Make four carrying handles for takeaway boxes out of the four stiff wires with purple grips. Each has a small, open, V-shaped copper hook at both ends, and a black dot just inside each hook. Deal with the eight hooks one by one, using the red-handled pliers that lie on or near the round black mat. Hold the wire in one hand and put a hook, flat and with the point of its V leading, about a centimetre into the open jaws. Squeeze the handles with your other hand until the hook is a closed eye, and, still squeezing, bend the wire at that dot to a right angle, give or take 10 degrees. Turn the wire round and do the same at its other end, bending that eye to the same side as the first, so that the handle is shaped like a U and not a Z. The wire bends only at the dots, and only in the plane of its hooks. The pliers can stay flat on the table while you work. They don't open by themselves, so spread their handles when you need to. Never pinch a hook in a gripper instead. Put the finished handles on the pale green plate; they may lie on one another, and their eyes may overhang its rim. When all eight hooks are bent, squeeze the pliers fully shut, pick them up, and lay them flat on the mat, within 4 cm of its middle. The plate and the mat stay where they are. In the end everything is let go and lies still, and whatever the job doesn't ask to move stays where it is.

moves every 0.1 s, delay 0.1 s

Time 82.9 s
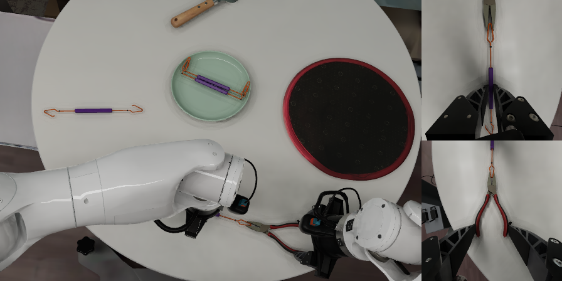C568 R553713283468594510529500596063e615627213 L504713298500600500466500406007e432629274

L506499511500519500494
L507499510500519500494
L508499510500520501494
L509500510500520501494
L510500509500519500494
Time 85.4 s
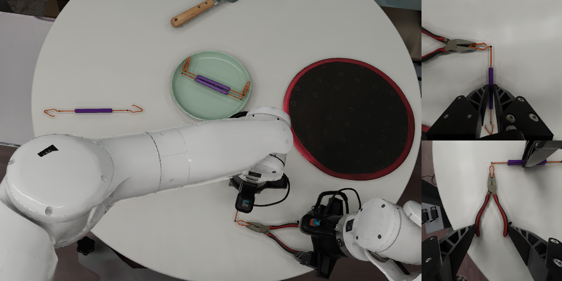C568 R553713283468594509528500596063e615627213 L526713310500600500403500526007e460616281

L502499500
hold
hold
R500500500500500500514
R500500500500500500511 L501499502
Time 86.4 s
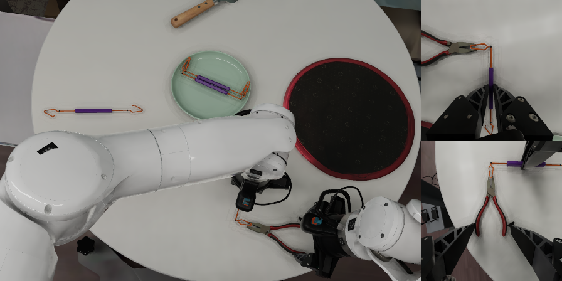C568 R553710283468594510529500596072e615626213 L527710310500600499404500529007e460615282

R499498499 L497497503
L498500502
L498500502
L497500502
L497500502
L498500502
hold
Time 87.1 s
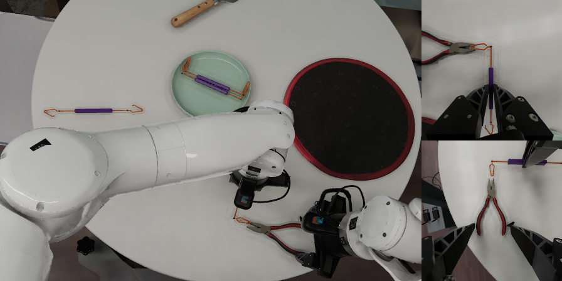C568 R553709283468594510529500596072e616625213 L526709310500600499404500529007e459613282

hold
R500499500500500500460 L492500497501508500494
R500500500500500500460 L484500494501516500494
R500500500500500500465 L481501491499519500494
R501500500500500500483 L481501492499519500494
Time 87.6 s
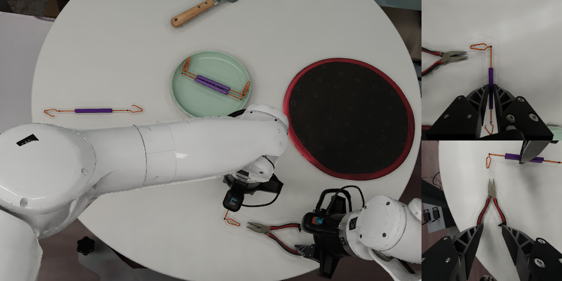C568 R552709282468594509529500596035e616625213 L522709309500600500410500543007e455612283

R501500500500500500494 L482500492500518500494
L482500492500518500494
L483500492500519500494
L484501493500519501494
L485501492499519501494e492486502
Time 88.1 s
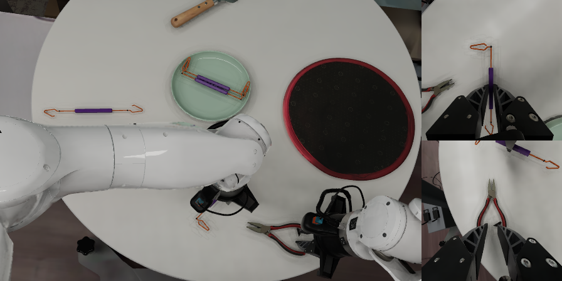C568 R553709283468594510529500596024e616625213 L514709305500600501431500572007e446609284

L485500492499518500494e493482503
L483500495500519501494
L485501494500519501494
L487503493500518500494
L487504493499518500494e502478502
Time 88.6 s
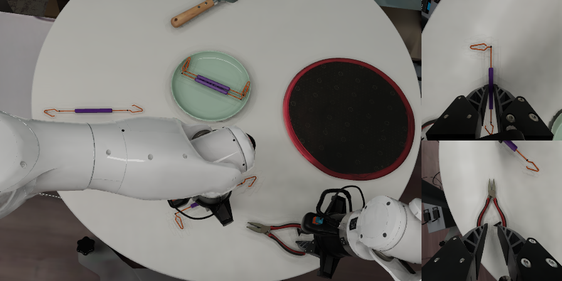C568 R553709282468594509529500596024e616625213 L508709302501600501460499592007e441604284

L487505494499518501494e510472503
R500501500 L487504498501520502494
R500502500 L490506494500520501494
R500502500 L491506495500518501494e515480501
L494504496500511501494e516482500
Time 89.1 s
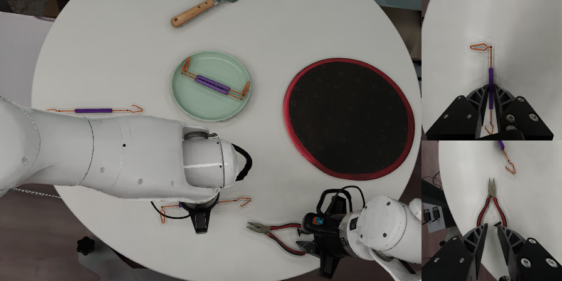C568 R553709282468594509529500596024e616625213 L503711300501600500493500600007e443595285

R500503501 L494502498501511502494
R500506501 L495503496500515501494
R500505500 L495503497499512501494
R499505500 L496502498499511501494
R499507501 L498501499500514500494
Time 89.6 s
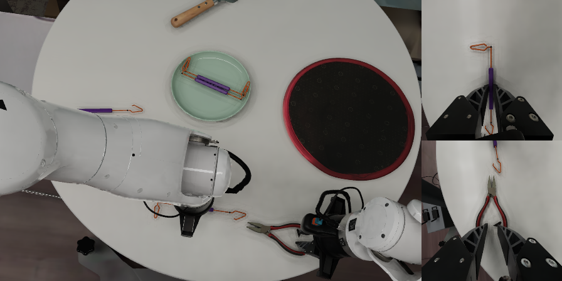C568 R553711282468594509529500596024e615626213 L500713299500600500516500599007e449589285

R499507501 L497500499501512501494
R500503501 L497500498500505501494
L500501497
L500501499
hold
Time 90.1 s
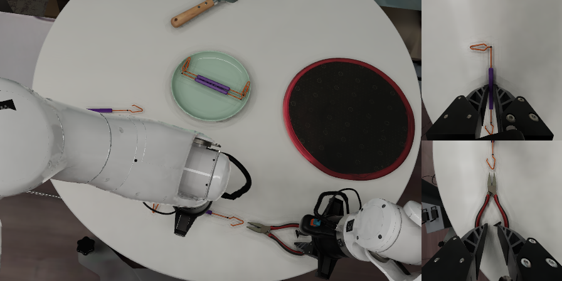C568 R553713282468594509529500596024e615627213 L500713299500600500528500596007e451587285

hold
R500500500500499500529
R500500500500499500529
R500500500500500500517
hold
hold
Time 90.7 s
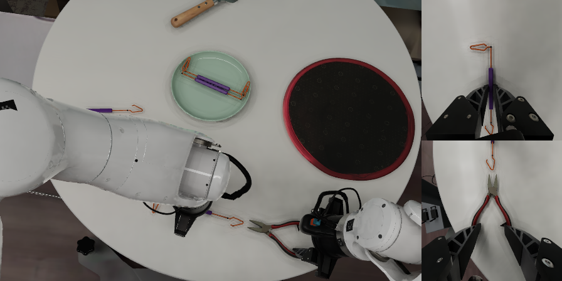C568 R553713283468594509528500596049e615627213 L500713299500600500528500596007e451587285

hold
R500499500500500500494
R500498500500500500494
R500491499
R499484499
R499488500
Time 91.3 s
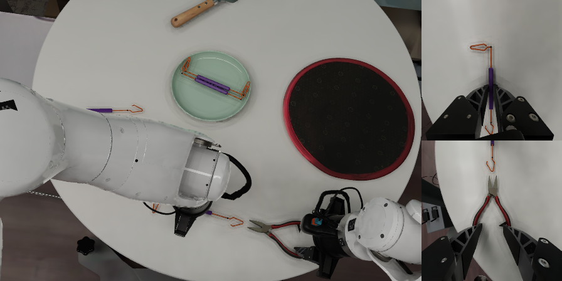C568 R553711282468594509528500596045e615626213 L500713299500600500528500596007e451587285

R499496500
hold
hold
hold
R500501499500500501540 L502500500
R500501499500501501540 L505500500
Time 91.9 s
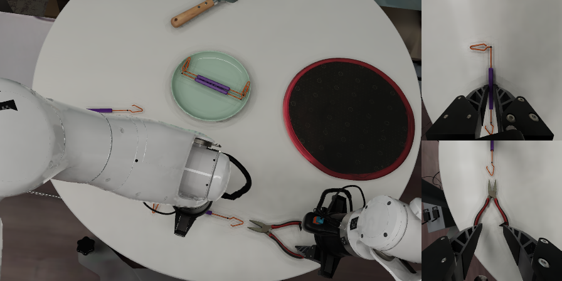C568 R553709283467594510528500596051e616624213 L500713299500600500528500596007e451587285

R501502500500501500530 L508499499
R501502500500501500511 L510499499
L506500499
R500504500 L505500498
R500507501 L506500498
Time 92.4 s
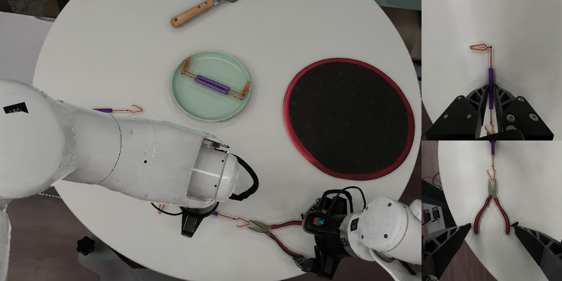C568 R553710282468594510529500596088e616625213 L503713298500600500528500596007e453588285

R500506501 L506499499
R500505501 L503499500
R500507501
R500506500
R500503500
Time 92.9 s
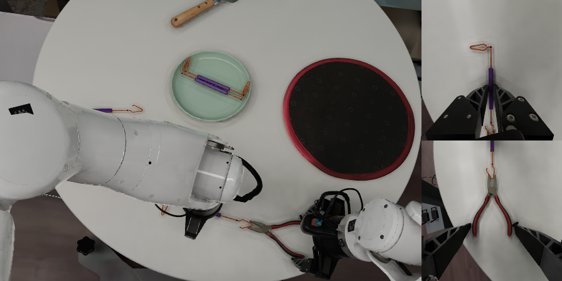C568 R553713282468594510529500596088e615626213 L505713297500600500528500596007e454588285

hold
hold
hold
hold
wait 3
R500499500500500500460
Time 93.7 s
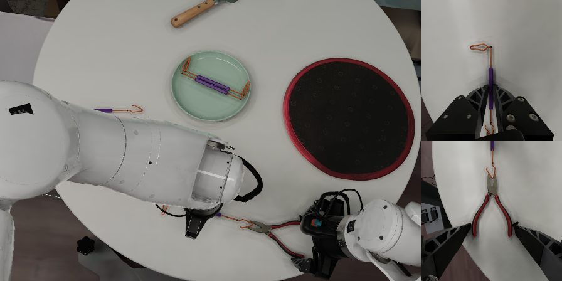C568 R553713282467594510529500596088e615627212 L505713298500600500528500596007e454588285

R500499500500500500460
R500500500500500500460
R499500500500500500460
R499500500500500500460
R499500500500500500460
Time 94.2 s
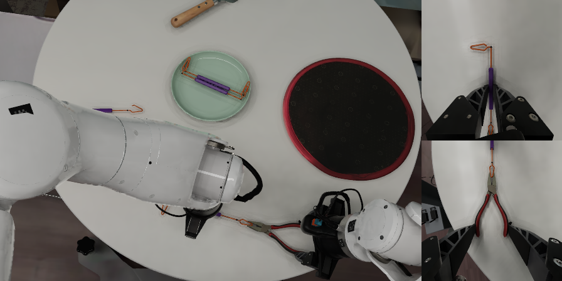C568 R553713283468594510530500596063e615627212 L504713298500600500528500596007e453588285

L499500495500492500494
L498500489500484500494
L498500486500482499494
L499500486499482499494
L500500486499481499494e493505500
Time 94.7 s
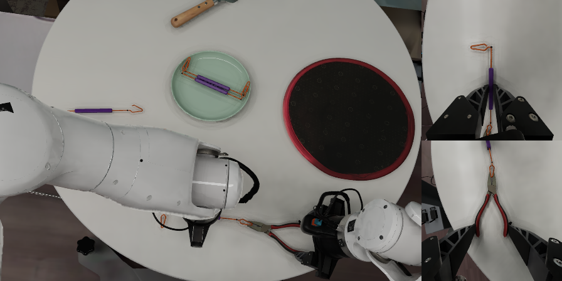C568 R553713283468594510530500595063e615627212 L504713294499600501506499600007e449591285

L501500485499481499494e498501500
L502500486500483500494
L503500486500482500494
L504500486499482500494
L505500486499482499494e503501500
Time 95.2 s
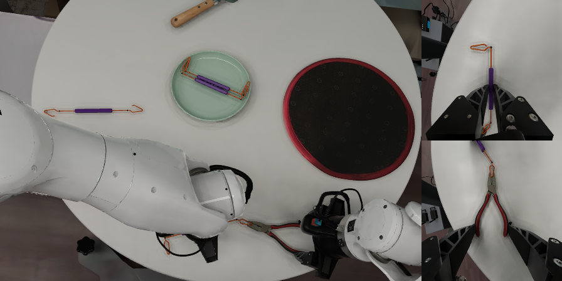C568 R553713283468594510530500595063e615627212 L504713287499600501471499596007e446594285

L506500486500482499494e505500500
L506500487500482500494
L508500487500482500494
L508500488500482500494
L509500488500483500494
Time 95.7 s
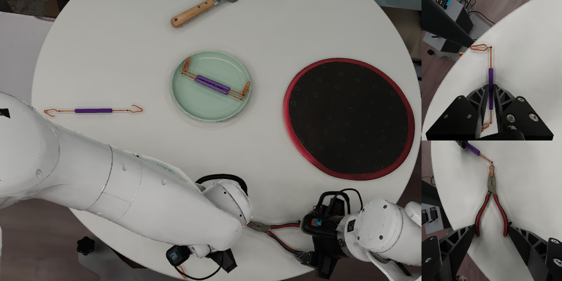C568 R553713283468594510530500595063e615627212 L507713281500600500439500579007e447596285

L510500489499483500494
L511500489499482500494
L512500489500482500494
L507500493500491499494e499511499
L507500494499492499494e498511499
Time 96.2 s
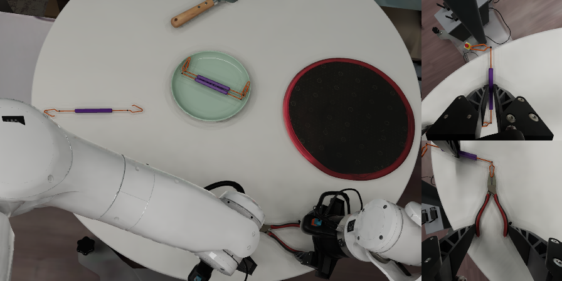C568 R553713283468594510530500595063e615627212 L512713277499600501417499556007e450601285

L508500494499488499494
L508500494499489500494
L505500496500495500494
L506500497500495500494
L507500496500491500494
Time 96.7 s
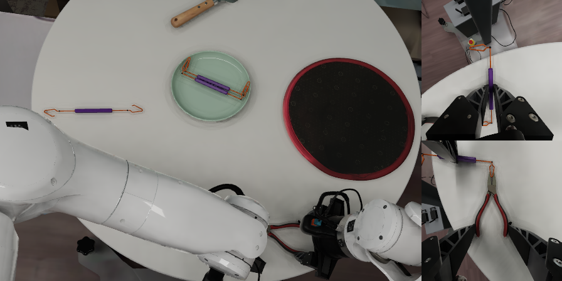C568 R553713283468594510530500596063e615627212 L515713275499600501409499542007e450604285

L508500496499490499494
L507500496499492499494
L505500497500496500494
L502500498
L502500498
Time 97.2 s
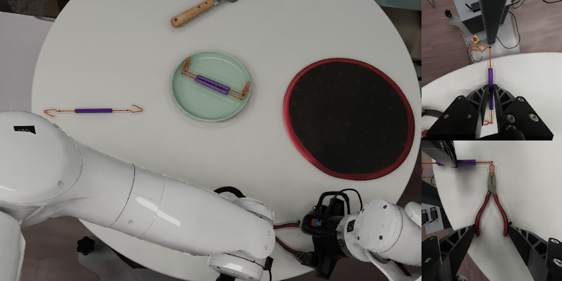C568 R553713283468594510530500596063e615627212 L517713274499600501404499529007e451607284

L502500498
L502500498
L502500498
L501500498
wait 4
R500500500500500500514 L501500499
R500499500500500500511
R500496500500500500508 L499498500
R501493500 L494497504
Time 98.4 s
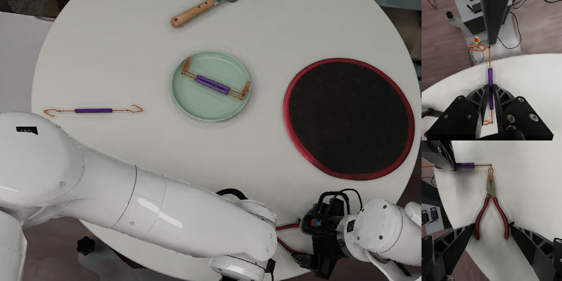C568 R553713282467594510530500596072e615627212 L518713273500600500405500530007e451606284

R502490500 L492492506
R501489500 L491489507
R501493500 L483484510
R501498500 L475480512
L478484522501494499494
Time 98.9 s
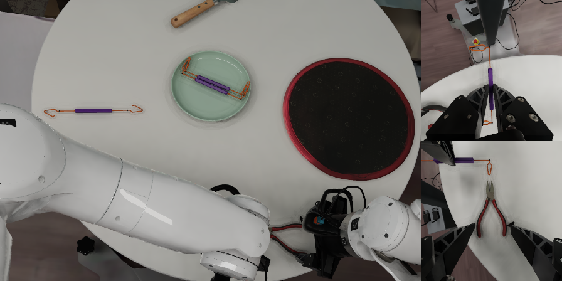C568 R553709283467594510530500596072e616624213 L514707274500600499405501531007e447603285

L485491529502490497494
L491496534503487496494
L495498537503485496494
L497500538503484496494e485509497
L497501536503484496494e486511496
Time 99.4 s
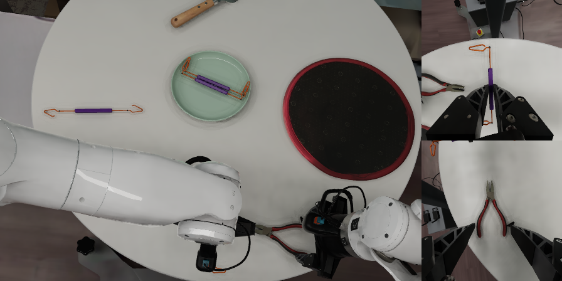C568 R553709282467594510530500596072e616624213 L510703287507600503401507513007e436600284

L496501535502484496494
L496500536502484496494
L495500537502484496494
L496501536503484496494
L496501536503484496494
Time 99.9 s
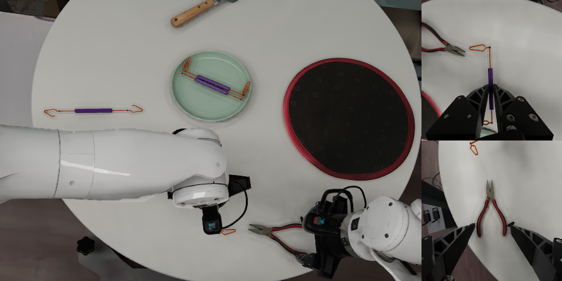C568 R553709282467594510530500596072e616624213 L510703304514598510402516486007e432604283

L496501534502485496494
L495500536502484496494
L495500536502484496494e497512497
L495501535502485496494e498513497
L495501534502484496494
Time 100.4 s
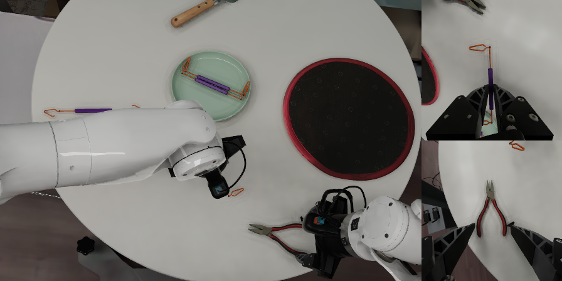C568 R553709282467594510530500596072e616624213 L510703321520596518411525462007e431608282

L495501535502484496494
L497501534502485496494
L497501534502485496494
L497500534502485496494
L496500534502485496494
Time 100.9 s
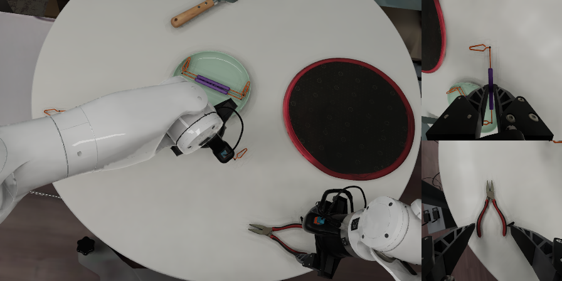C568 R553709282467594510530500596072e616624213 L509703338522594527427534441007e434613281

L497500533502485496494
L497501533502485496494
L497501533502485495494e515513498
L497501532502485496494e516513498
L497501528502487496494
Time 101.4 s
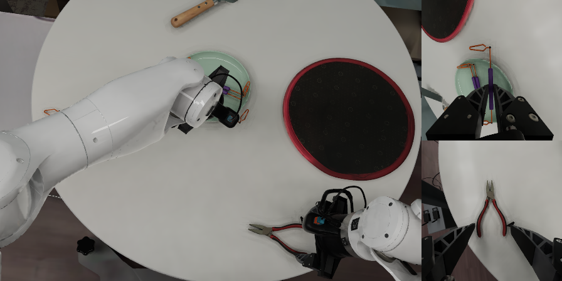C568 R553709282467594510530500596072e616624213 L509703355522590537448543426007e440617281

L498500520501491497494
L496504515500492499494
L497506514501493499494
L498507511501494499494
L497505507500496500494
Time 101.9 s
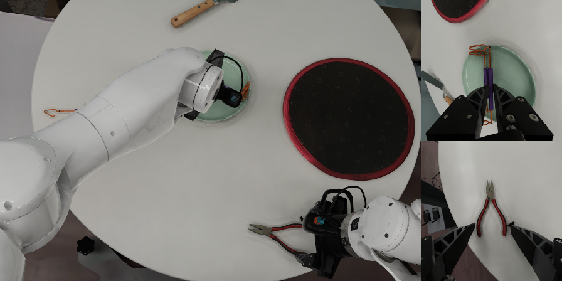C568 R553709282467594510530500596072e616624213 L509704364520588542461547421007e447621280

L497506503
L497507501
L496508500
L496508501
L496509501
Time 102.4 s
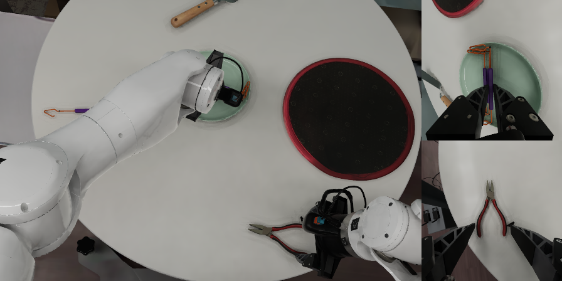C568 R553709282467594510530500596072e616624213 L509707365520588543464547420007e450622280

L496506501
L496503501
L496501501
L496501501
L496501501
L496501501
L496500501
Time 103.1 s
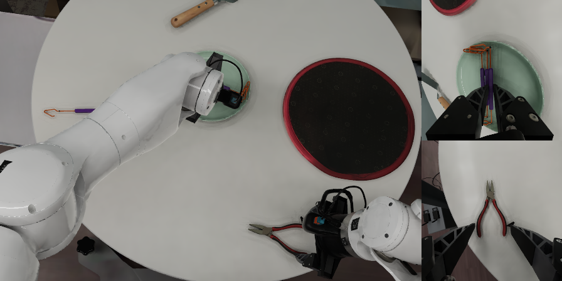C568 R553709282467594510530500596072e616624213 L509709365520588543464547420007e451623279

L497500501
L498500501
hold
hold
hold
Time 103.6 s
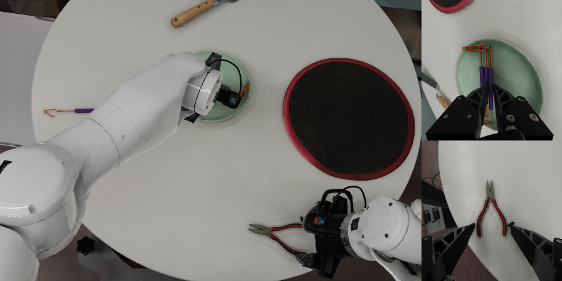C568 R553709282467594510530500596072e616624213 L508709365519588543464547420007e451623279

R500500500500500500460 L500499500500500500520
R500500500500500500460 L500500500500500500520
R500500500500500500466 L500500500500500500514
R500500500500500500485
R500500500500500500494
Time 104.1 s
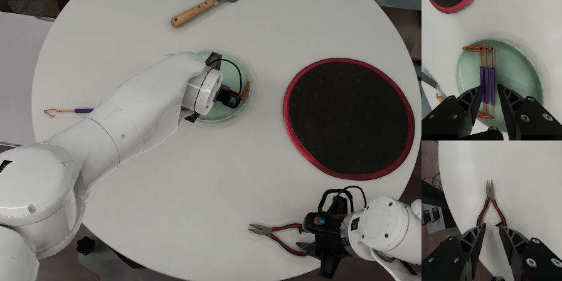C568 R553709282467594510530500596028e616624213 L508709365519588543463547420025e451623280

hold
hold
hold
L499496498
L498491496
L491486493499499500500
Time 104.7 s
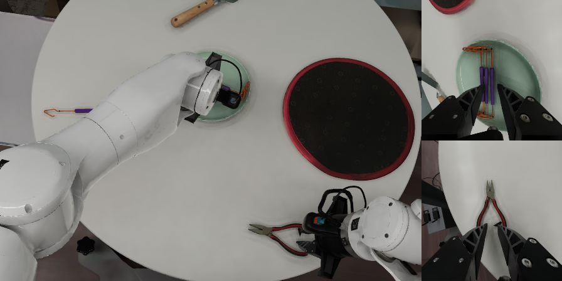C568 R553709282467594510530500596024e616624213 L508708365519588543463547419025e450622280

L486483491498498500500
L476489493496496500500
L470496495494494501500
L465500497493493501500
L466500497493493501500
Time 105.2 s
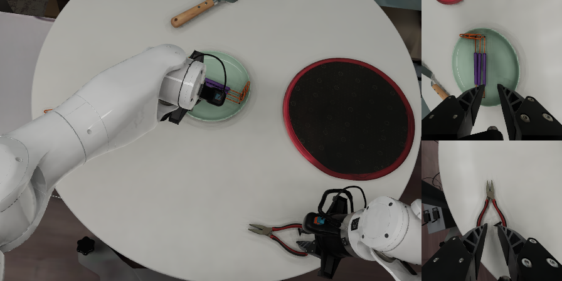C568 R553709282467594510530500596024e616624213 L498704361515592537468540414025e439619280

L465500497493493502500
L466500496493493501500
L465500497493493501500
L464501497493493502500
L465500497493493501500
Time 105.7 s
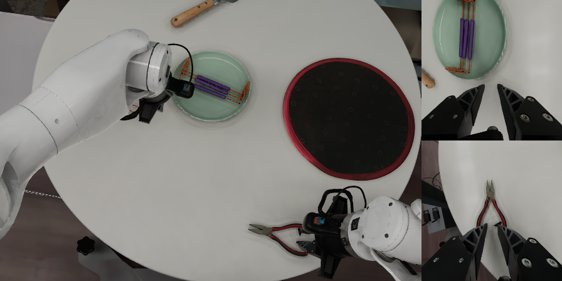C568 R553709282467594510530500596024e616624213 L480704358509596526478527406025e432617280

L465500496493493501500
R501501500 L464500497493492502500
R501501499500498500500 L465501497493493502500e494502498
R502502499500497500500 L465501497493493501500e495503497
R503502499500497500500 L468502496494493500500
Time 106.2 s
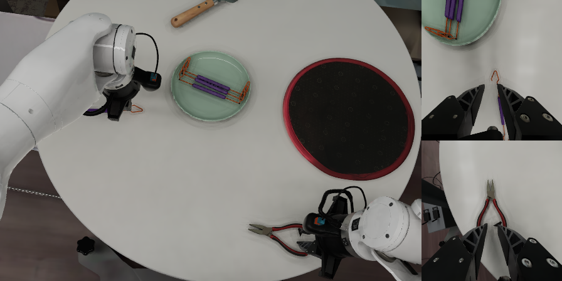C568 R553709282467594509528500596024e616624213 L462705355503599513489513401025e429616279

R502501500 L480501498496496501500
R501503500 L484501497496496501500
R500505500500499500500 L484501497496496500500
R500505500 L484501498497497500500
R500503500 L487500499498497501500
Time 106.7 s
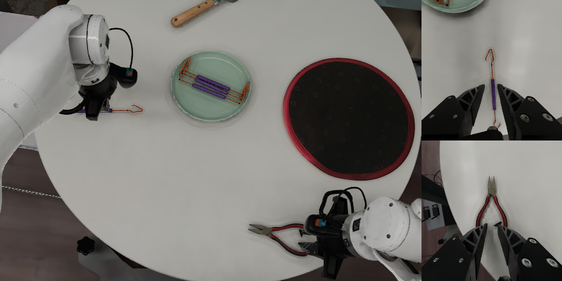C568 R554711282467594509525500597024e616624213 L451705353501600505497505400025e428616279

R499502500 L492499500
R499503500 L493500500498498500500
R499503500 L493500499
R500503500 L494500499498499500500
R499503501 L494500499
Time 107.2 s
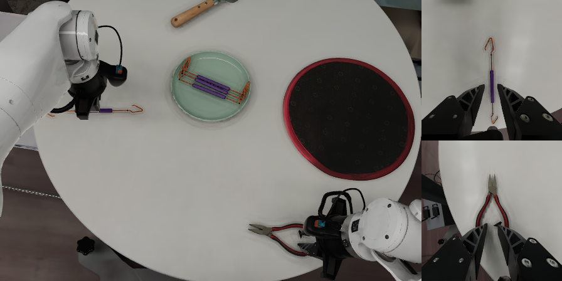C568 R554712282467594508525500597024e616625213 L446706353500600502501502400025e429616279

R499504501 L494500499499498500500
R499503500 L495500499
L496500500
hold
hold
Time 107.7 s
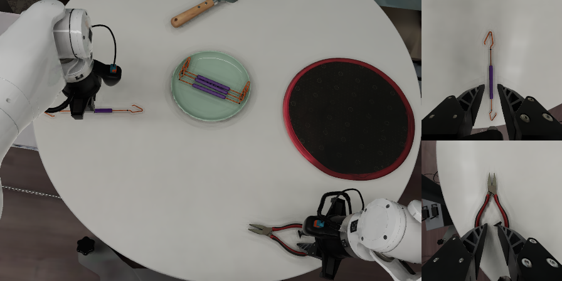C568 R554713282467594508525500597024e615625213 L444706353500600501502501400025e429616279

hold
R500501500500499500529 L500506500499499500500
R500500500500499500529 L499511500
R500499501500500500516 L502513499
L502510499
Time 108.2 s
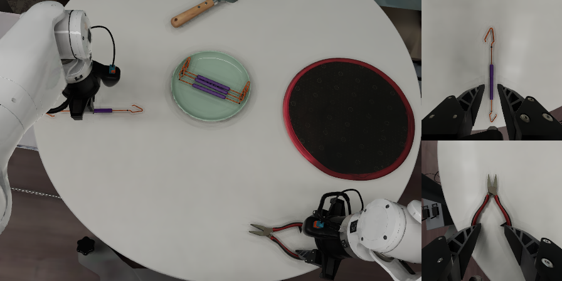C568 R554713282467594508524500597049e615626213 L443708353500600500503500400025e432617279

L502507499
L502507499
L502508500
L502508500
L503508499
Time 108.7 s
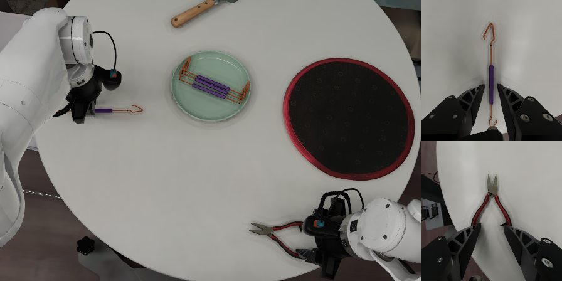C568 R554713282467594508525500597049e615626213 L443712353500600500503500400025e435619280

L502505499
L502503499
hold
L502501500
hold
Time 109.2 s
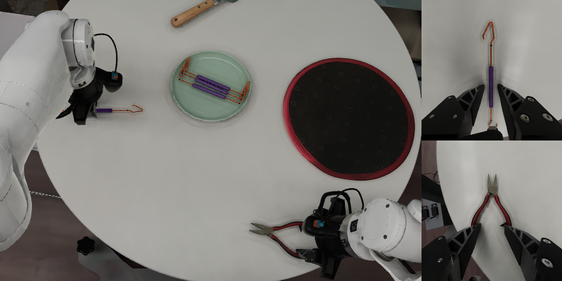C568 R554713282467594508525500597049e615626213 L443713353500600500503500400025e437620280

hold
hold
hold
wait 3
R500499500500500500494 L500500500500500500474
R500498500500500500494 L500500500500500500474
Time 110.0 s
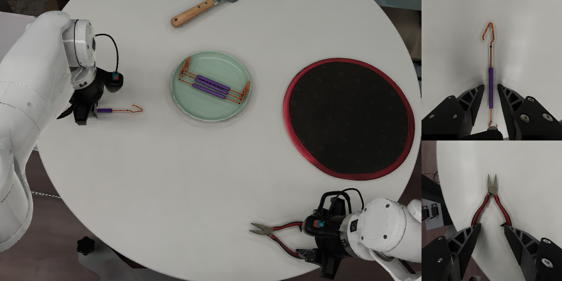C568 R554713282467594508525500597048e616625213 L444713353500600500503500400019e437620280

R500491500 L500499500500500500488
R499484499 L500499500500500500494
R499489499 L500493499500500500494
R500497499 L499487499500500500494
L505487493
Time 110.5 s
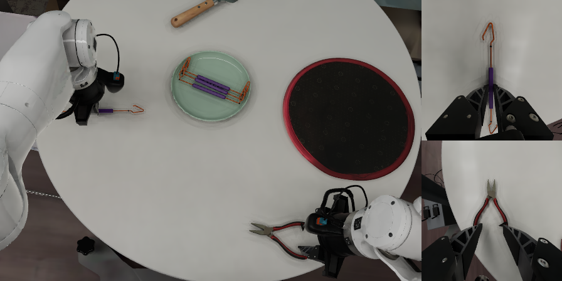C568 R554709282467594509525500597044e617623213 L444712352500600500503500400007e434619279

L512490487500502500494
L518494480500504500494
L520497477500504500494
L521499475500505500494
L520500474500504500494
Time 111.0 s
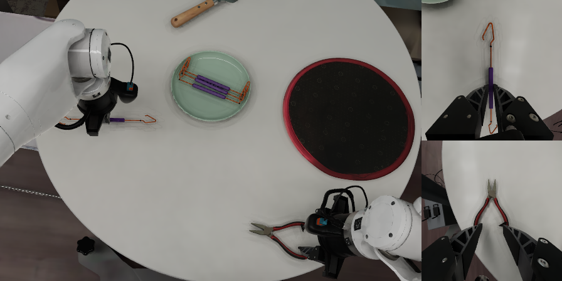C568 R554709282467594508525500597044e617623213 L453708344500600500499500400007e423618276

L521499474500504500494
L521499475500504500494
L522500475500504500494
L521500475500504500494
L522500474500504500494
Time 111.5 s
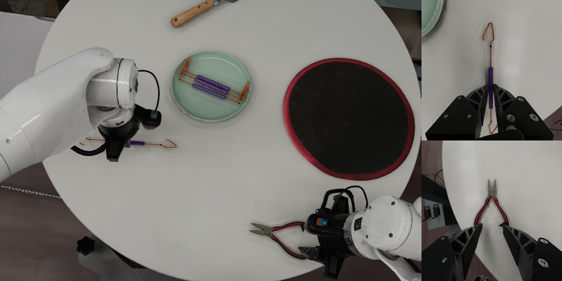C568 R554709282467594508525500597044e617623213 L465708331500600500492500400007e418618274

L522499475500504500494
L522499475500504500494
L522499475501504500494
L522500474500504500494
L522500474500504500494
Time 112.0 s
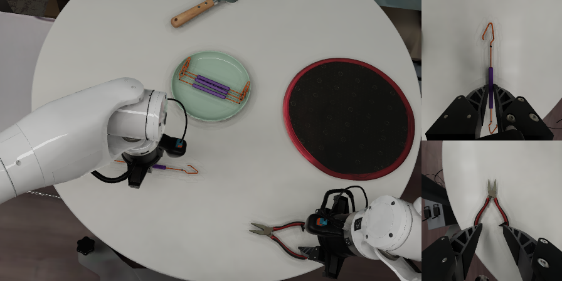C568 R554709282467594508525500597044e617623213 L476708318500600500486500401007e417620273

L524499475500504500494
L525499474500505500494
L525499474500505500494
L524500474500504500494
L523500476500504499494
